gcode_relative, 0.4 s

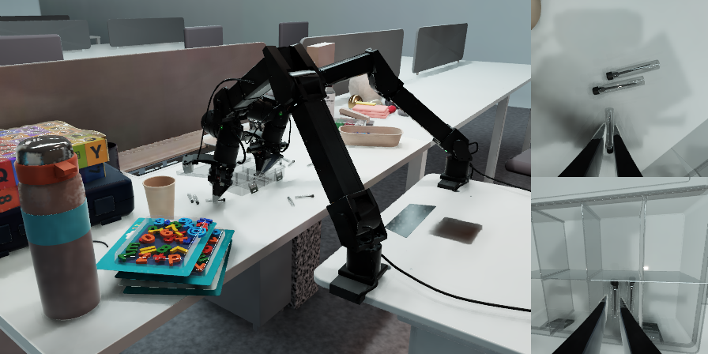R 440 26 30, 26 13 -96, -5 -99 -15, 13. L 445 205 14, 19 17 -97, 68 -73 0, 9. Camera -282 964 465, 56 -75 -36, -80 -60 0

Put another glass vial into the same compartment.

T1 G91 G1 X0.4 Y-3.5 Z25.4 A0.0 B0.0 C0.0 S13.9
T2 G91 G1 X0.0 Y0.0 Z0.0 A0.0 B0.0 C0.0 S2.7
